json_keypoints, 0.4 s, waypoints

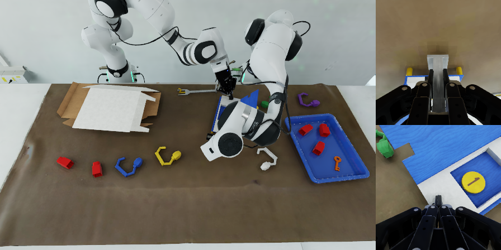R 282 208 46, 44 38 -81, 65 -76 -1, 0. L 531 130 49, -56 10 -82, -24 -97 4, 15. Camera 1041 -46 876, -58 3 -82, 2 100 2
{"right": {"points": [229.3, 161.7, 143.3, 275.0, 215.2, 45.6, 288.2, 199.8, 45.5]}, "left": {"points": [598.1, 117.6, 147.2, 526.3, 113.3, 49.6, 534.7, 147.1, 48.2]}}

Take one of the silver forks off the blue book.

{"right": {"points": [231.0, 163.6, 138.7, 276.1, 217.0, 40.6, 289.2, 201.9, 40.5]}, "left": {"points": [595.3, 124.6, 157.8, 525.9, 132.4, 59.7, 531.1, 151.8, 59.7]}}
